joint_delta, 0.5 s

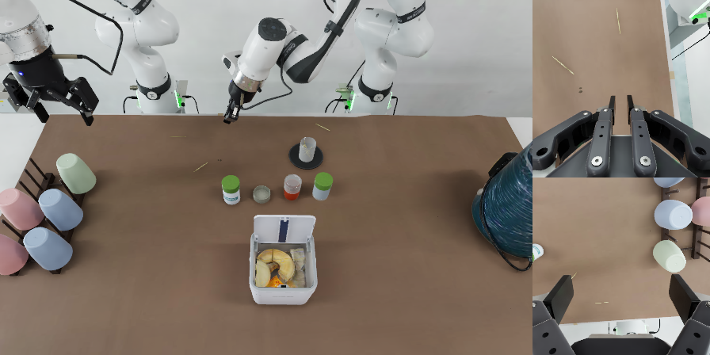R joints 3 -4 -4 -94 0 91 6, 541 -407 372, 1 0 -100, -9 -100 0, 88. L joints -37 3 -27 -131 -26 147 55, 258 -119 111, -10 -36 -93, -99 11 7, 18. Camera 1058 -30 889, -59 3 -81, 1 100 2

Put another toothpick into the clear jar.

L278809592925868264047501
